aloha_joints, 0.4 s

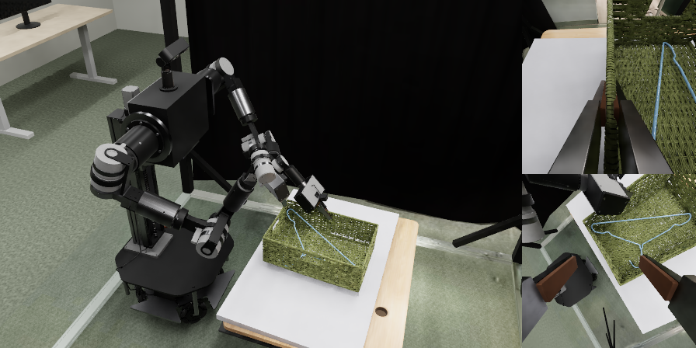R joints 159 -96 -88 -83 33 138 -20, 579 -189 324, 10 44 -89, 80 -57 -19, 73. L joints -130 -115 155 -62 14 80 -65, 746 -16 142, 70 -6 -71, -9 -100 0, 5. Torso joints 474. Base. Camera 950 -1458 1326, -27 78 -56, 95 32 0
[-2.268, -2.002, 2.706, -1.084, 0.236, 1.391, -1.129, 0.06, 2.774, -1.680, -1.529, -1.443, 0.574, 2.413, -0.352, 0.99, 0.474, 0.000, 0.000, 0.000]

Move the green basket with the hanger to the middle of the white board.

[-2.250, -2.002, 2.715, -1.055, 0.254, 1.363, -1.141, 0.00, 2.774, -1.680, -1.529, -1.443, 0.574, 2.413, -0.352, 1.00, 0.474, 0.000, 0.000, 0.000]
